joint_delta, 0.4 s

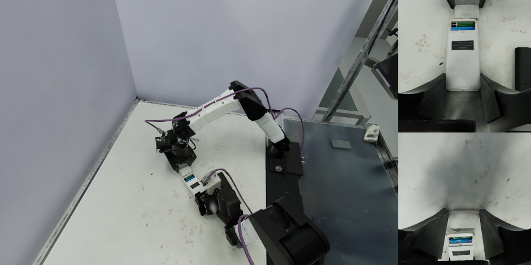R joints 22 128 100 -59 17 68, 402 -158 18, 17 -24 -96, -73 -68 5, 49. L joints -52 112 36 53 -6 -3, 291 -34 19, 65 -66 -38, -71 -71 0, 54. Camera 234 381 826, 12 -67 -73, -98 -19 1

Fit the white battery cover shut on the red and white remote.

R506480506489470508488 L499509492460497498466
